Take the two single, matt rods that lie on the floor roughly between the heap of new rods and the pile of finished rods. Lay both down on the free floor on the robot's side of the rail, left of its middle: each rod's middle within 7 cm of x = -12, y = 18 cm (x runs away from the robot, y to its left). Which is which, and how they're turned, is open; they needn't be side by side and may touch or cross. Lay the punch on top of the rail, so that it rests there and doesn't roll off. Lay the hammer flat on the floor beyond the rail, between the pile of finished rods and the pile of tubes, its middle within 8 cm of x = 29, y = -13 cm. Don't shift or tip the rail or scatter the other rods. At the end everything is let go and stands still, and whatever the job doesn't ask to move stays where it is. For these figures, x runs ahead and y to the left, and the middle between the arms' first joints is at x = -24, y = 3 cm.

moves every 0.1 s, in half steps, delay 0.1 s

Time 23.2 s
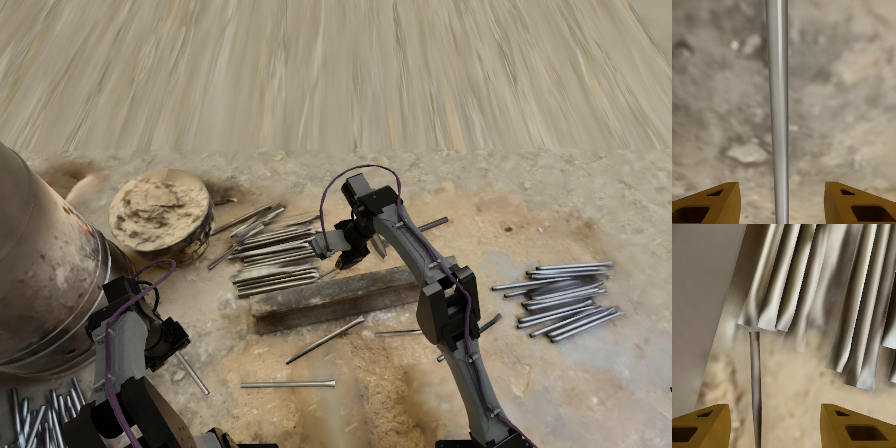C560 R503719353451586485454489588036 L417718294501600499572500570032

R501492503
R501492503
R501492503
R502494501
R500496500
R501496498
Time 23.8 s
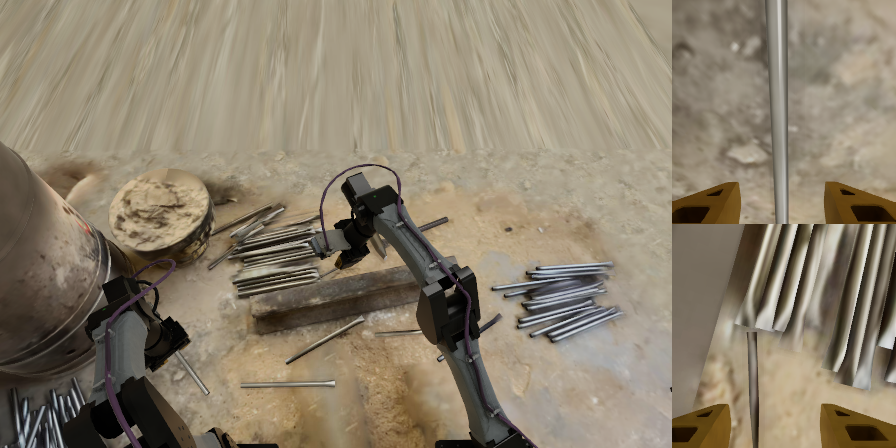C560 R503718353451586486454488588036 L417718295501600499572500570032

R501496498
R504514497498498499493 L501518498501500498508
R505532496497496498493 L499536497501500498508
R504552493496494495500 L498552495
R504568493494494494500 L501562489
R505578491492494493500 L501556489
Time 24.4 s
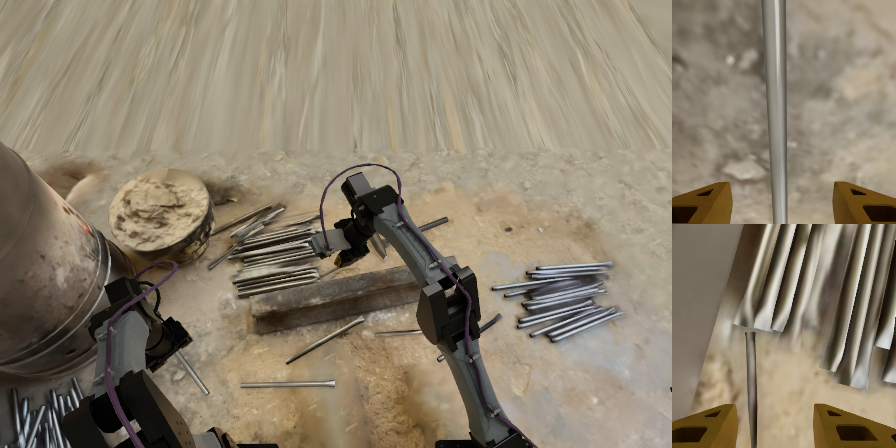C560 R502719354451586486454488588030 L417723295501600499571500570040

R507586492490494492500 L501548494
R506590490489494491500 L501540494
R509596489489494491500 L502536492
R509592489489494491500 L503532490
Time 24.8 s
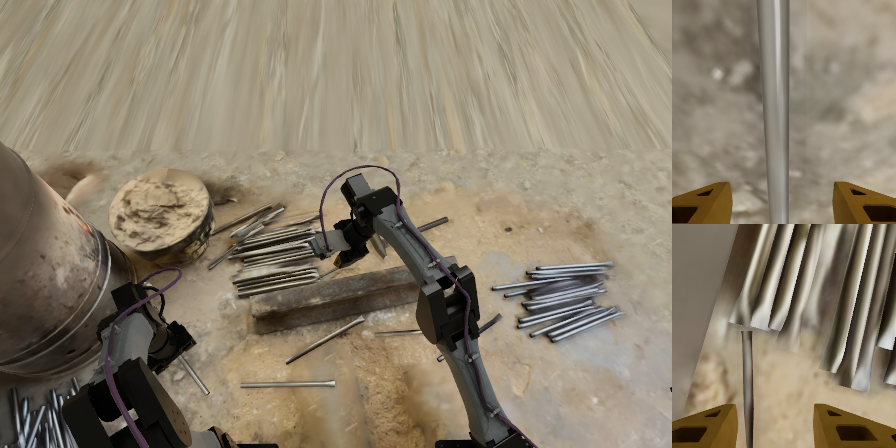C560 R502721354451586486453488588030 L416728295500600500571500570040

R508586490489494491500 L504528489
R509582489489494491500 L505522487
R509576489490496492500 L506518485
R509564489492496493500 L506514485
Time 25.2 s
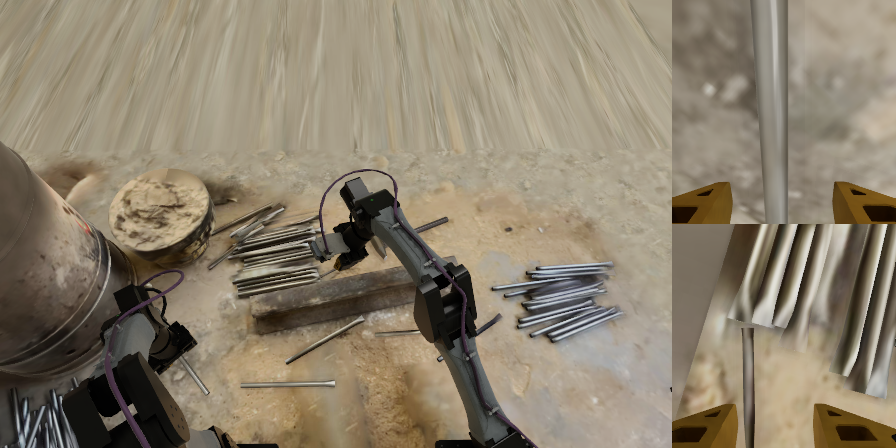C560 R502725354452586484452490587030 L416730296500600501571500570040

R508558490492496493500 L509514484
R509556489492496493500 L510514483
R509556489492496493500 L510514483
R509554489492496493500 L509510484
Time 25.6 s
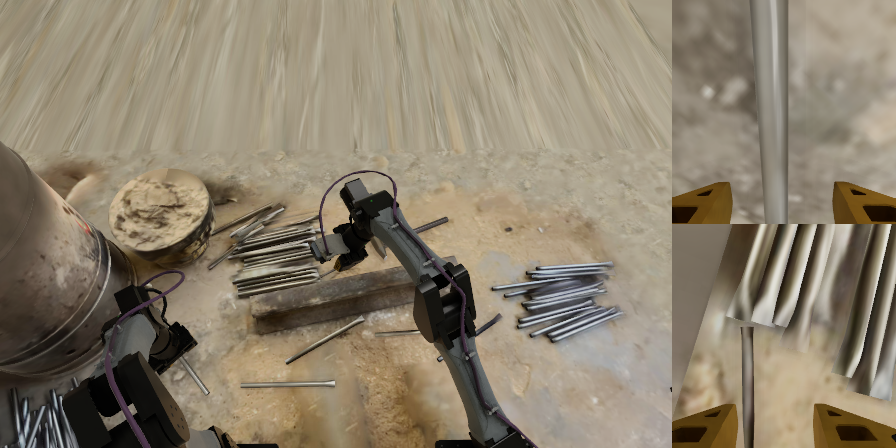C560 R502726354452586484452489587030 L416731295500600500571500570040

R509546489492496493500 L503506490
R507530492496498495500 L502502497
R504510497
hold
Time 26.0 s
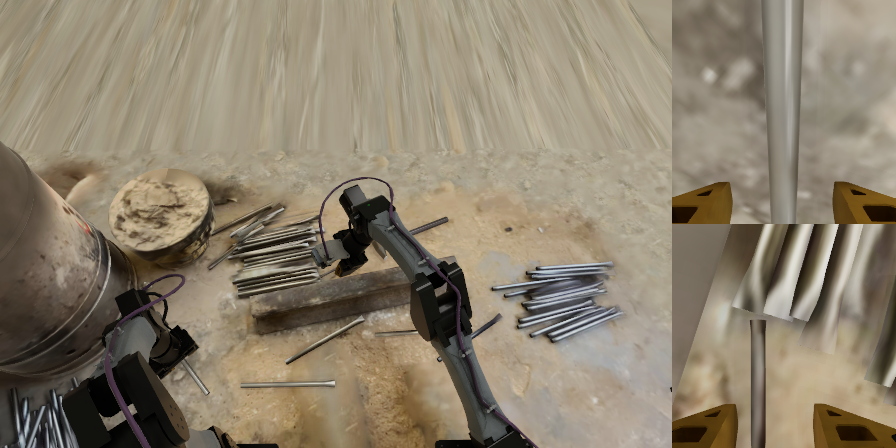C560 R503732353454586480451493587030 L417732294501600499571500570040

hold
R503500499499500497471 L502500501500502500460
R503500499499500497471 L502500501500502500460
R501498498501500498490 L502500501500500500483
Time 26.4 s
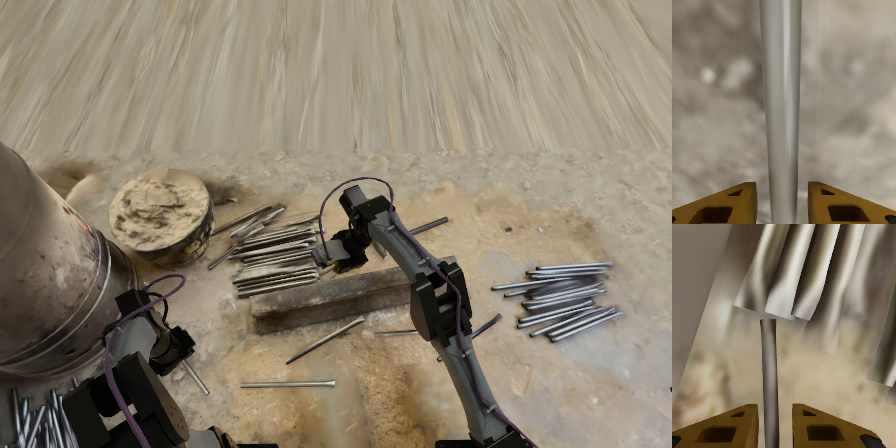C560 R503732353454587480450493587006 L417732294501600499571500570011

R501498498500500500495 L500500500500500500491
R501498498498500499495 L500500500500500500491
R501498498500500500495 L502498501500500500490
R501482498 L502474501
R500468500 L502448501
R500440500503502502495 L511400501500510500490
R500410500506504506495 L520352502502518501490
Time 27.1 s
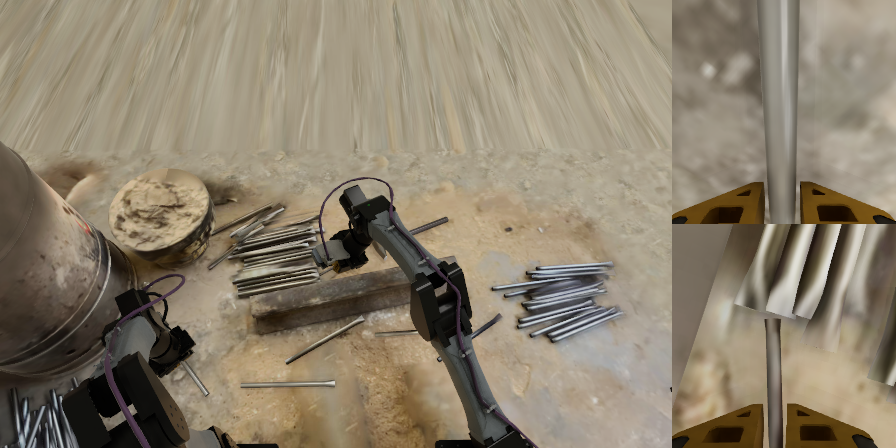C560 R504732352455587480450494587006 L417729293502600498572500570011

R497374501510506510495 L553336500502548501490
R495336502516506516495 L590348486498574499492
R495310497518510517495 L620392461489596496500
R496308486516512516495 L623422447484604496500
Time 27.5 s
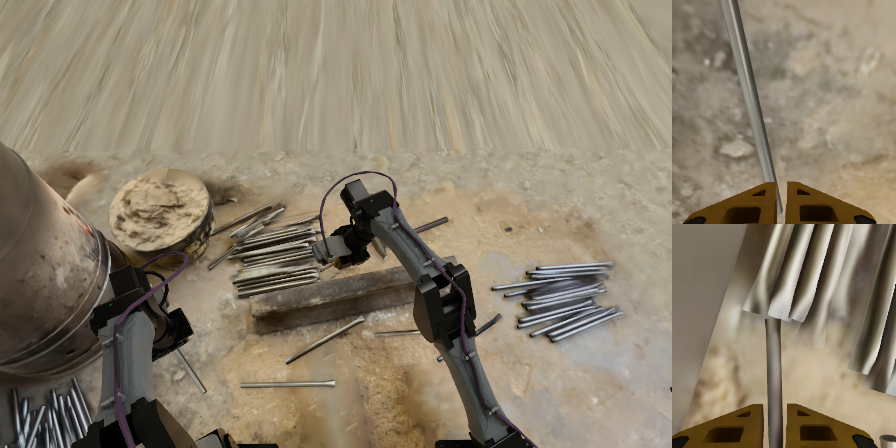C560 R503719353453587486451487586006 L426707297498600504590500544000

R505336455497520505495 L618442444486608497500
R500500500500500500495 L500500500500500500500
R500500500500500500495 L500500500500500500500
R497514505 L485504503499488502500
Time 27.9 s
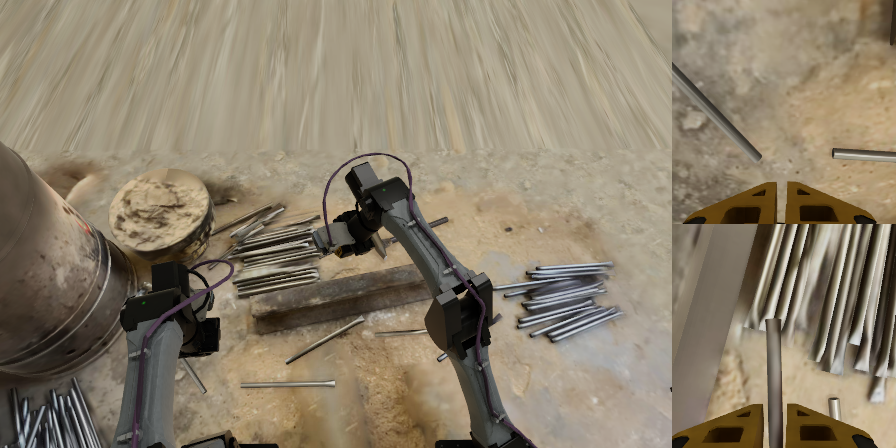C560 R504708352451587490454485587006 L434704294501600501598499520000

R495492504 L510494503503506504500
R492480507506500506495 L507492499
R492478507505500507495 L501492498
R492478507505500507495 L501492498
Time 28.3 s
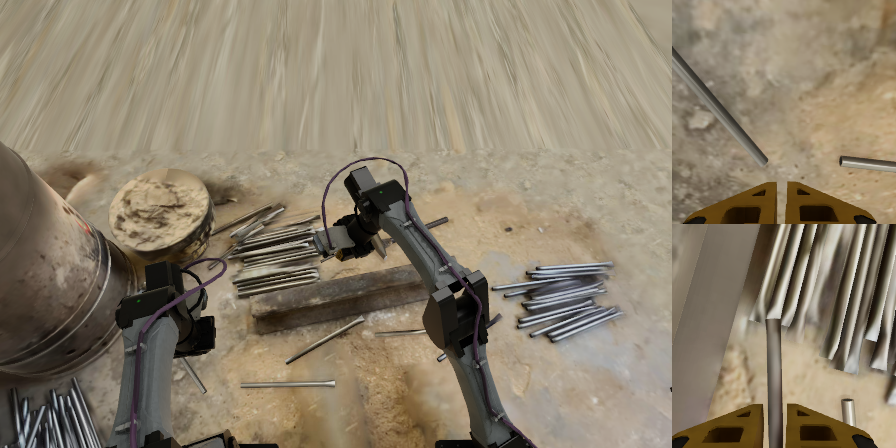C560 R505710352453587489453486587006 L436704295501600501599499517000

R492458502505502507495 L488510498502488501540
R493440496505504507495 L471528498502476501540
R497418473501512507495 L445552500502452501525
R500396450499520506495 L420568504501434503500
R502394426496528507495 L417572509501430503500
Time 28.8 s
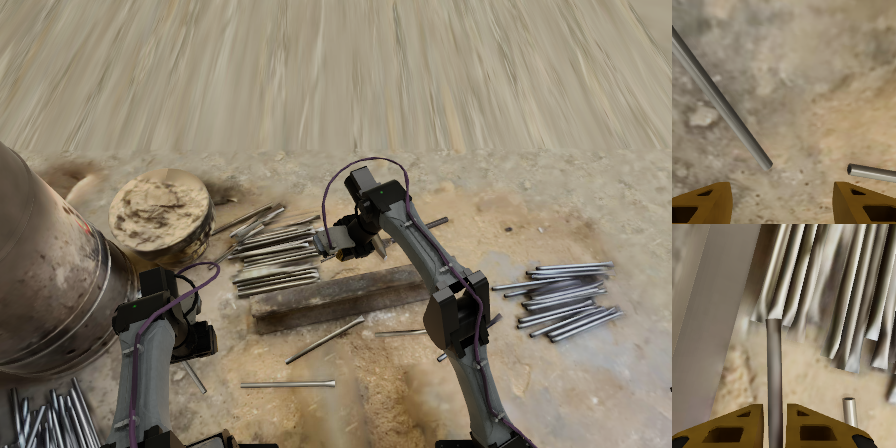C560 R506708348453588488456489589006 L430710293501600499595499532040

R497404423498534508495 L420566513503432504500
R495438435500534509495 L437556515506446506500
R492470452501536507495 L446552516506454506500
R492494473501530507495 L462548511504468505500
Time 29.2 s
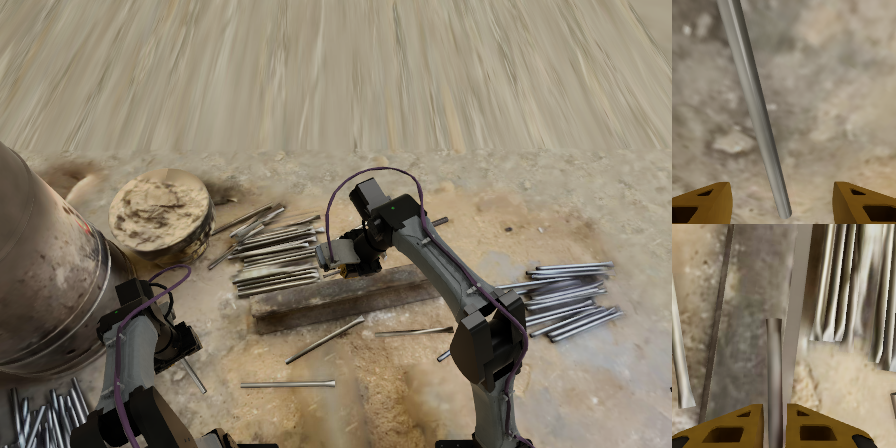C560 R508699334452587489468494594006 L421720293501600499582499557040

R489504487505526507495 L470546509503476504500
R485504503509518509495 L478540506503482504500
R485504510510514510495 L483536506503486504500
R482496515510510510495 L485532506501490503500
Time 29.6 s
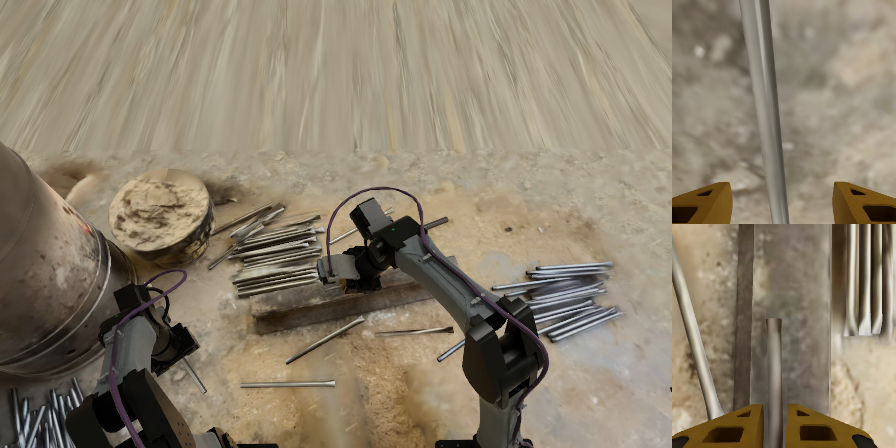C560 R508707330452587491476497597006 L419726294501600500578499563040

R485492515511508509495 L486528504501492503500
R485484515511506509495 L487524502501492503500
R487486511510504508495 L488522500501492503500
R488480509510504508495 L489516499499492502500
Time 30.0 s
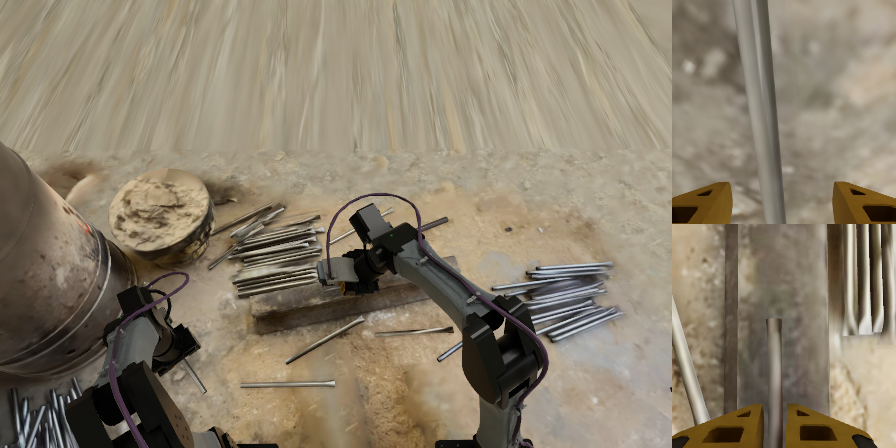C560 R508710331451587493477495597006 L418729295500600501577499563040

R489476508508504507495 L489512499500492500500
R489474508508504507495 L492510498500492500500
R491474504506504506495 L492508498498492499500
R491474504506504506495 L493508496498492499500
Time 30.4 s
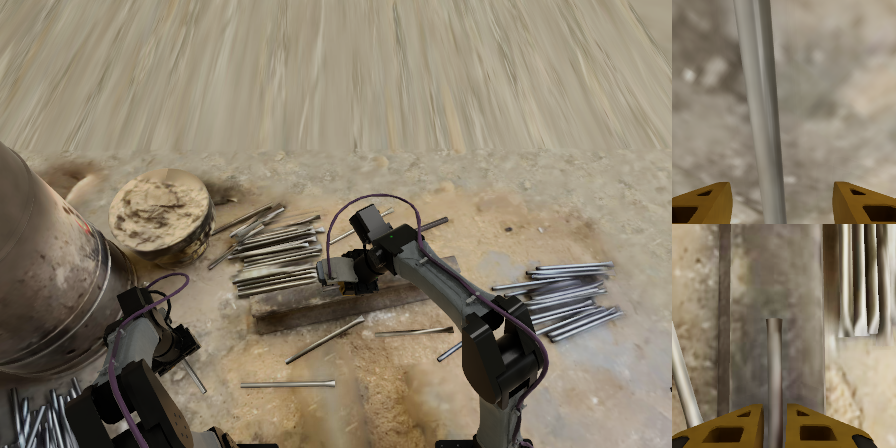C560 R507710331451587494478494597006 L418730295500600502577499564040

R491474504506504506495 L493508496498492499500
R492476502504504505495 L494506499499494502500
R494478503504502505495 L497502501
R496486503
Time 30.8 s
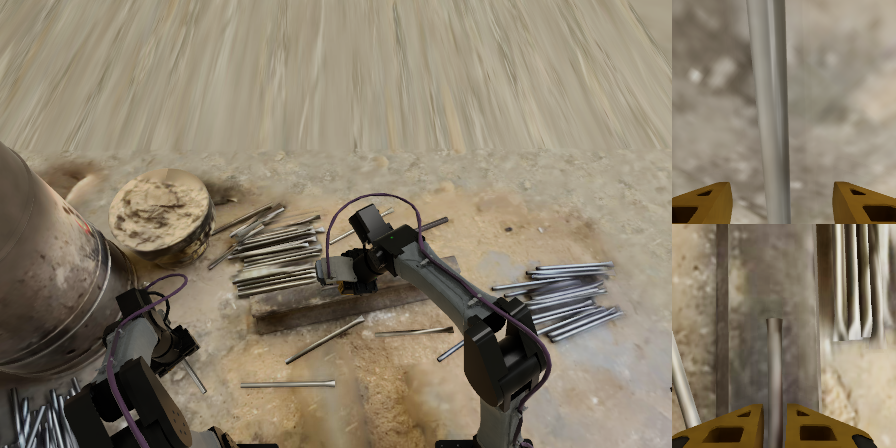C560 R506708331449586496479492597006 L417731295500600501575499566040

R499494502
hold
hold
R501508498499500497495 L499504497497502498500
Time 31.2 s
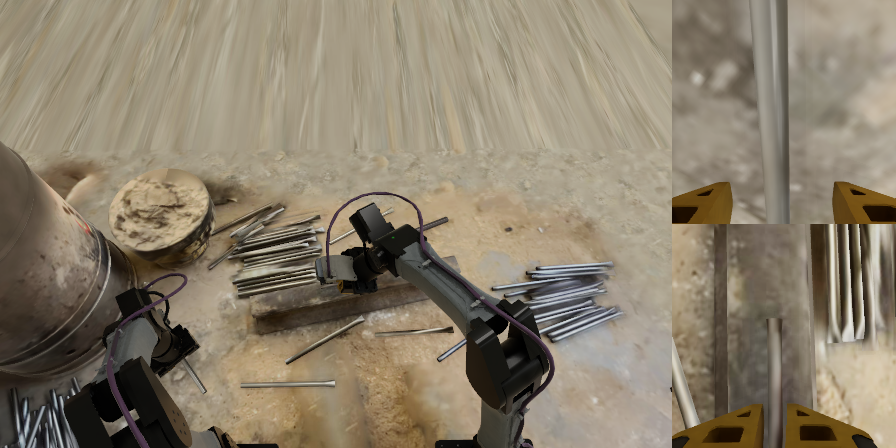C560 R506707332449586497480491598006 L417731295500600501575499567040

R500516496496500495495 L498508495
R500520496496500495495 L498510495
R501524494494500494495 L496506495498504499500
R503524495496500495495 L495502497
R504522497496500495495 L497502498
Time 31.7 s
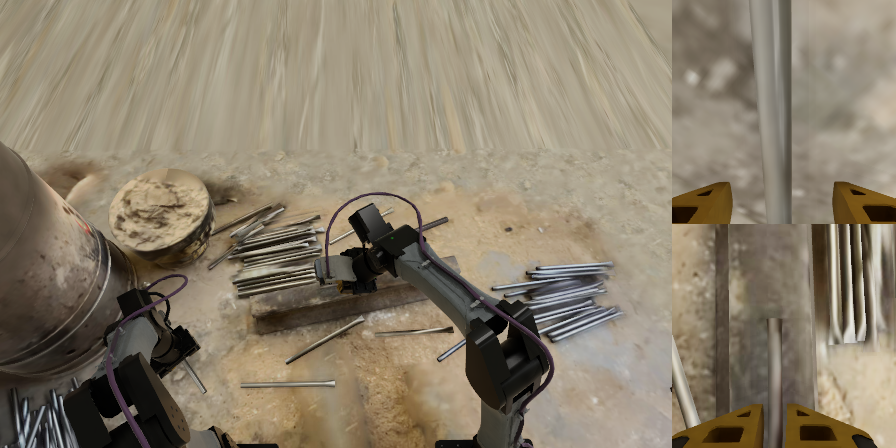C560 R506707331449586497479492598006 L417732294501600500574499567040

R504522497496500495495
R504522497496500495495
R504522497496500495495
R504522497496500495495
R504520497496500495495
R504520497496500495495
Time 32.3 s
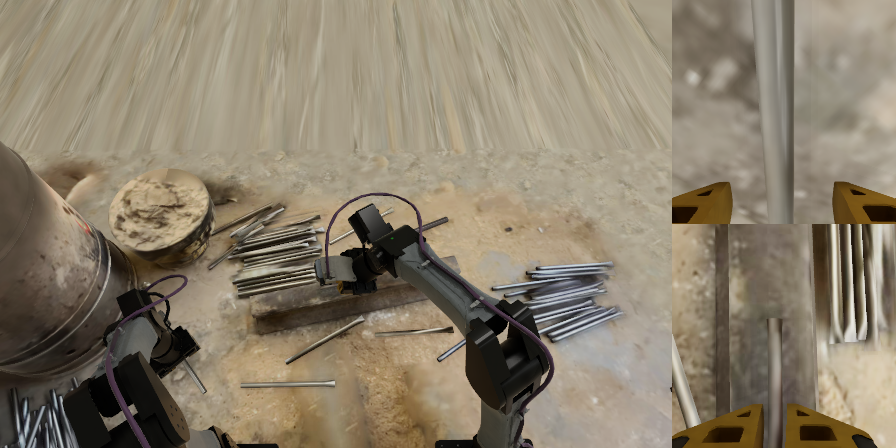C560 R506707331449586497480492598006 L417732294501600500575499567040

R502520497496500495495
R502518497496498495495
R502512497
R501504498
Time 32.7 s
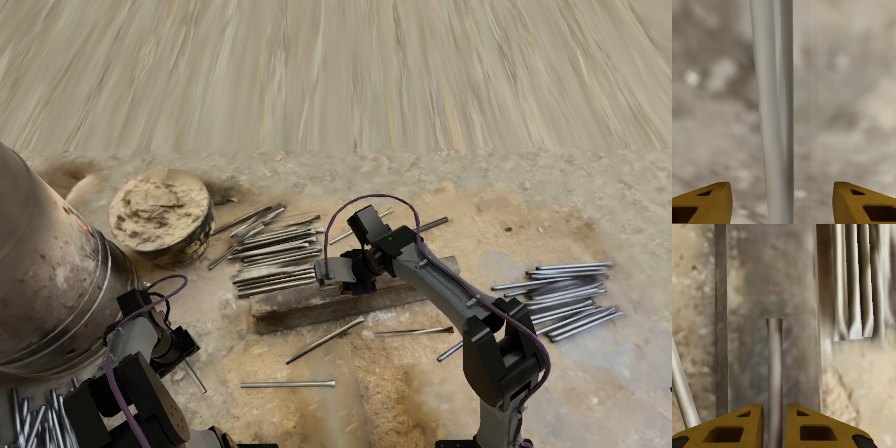C560 R506710331451587495479494598006 L417732294501600500575499566040

hold
hold
R500496500502500501529 L498500499498500499461
R500496500500500500529 L498500499498500499461
